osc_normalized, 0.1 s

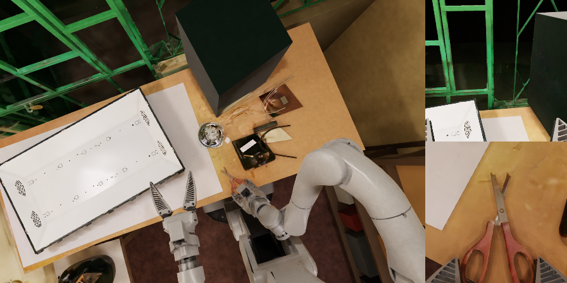R 240 29 20, 30 16 -94, 48 -88 0, 76. L 368 260 344, 94 0 -34, -1 -100 -1, 119. Camera 381 120 1167, 8 -3 -100, -28 -96 0

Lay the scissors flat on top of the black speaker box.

[-0.009, 0.001, 0.081, 0.000, 0.000, 0.000, -0.19, 0.000, 0.000, 0.000, 0.000, 0.000, 0.000, -0.98]
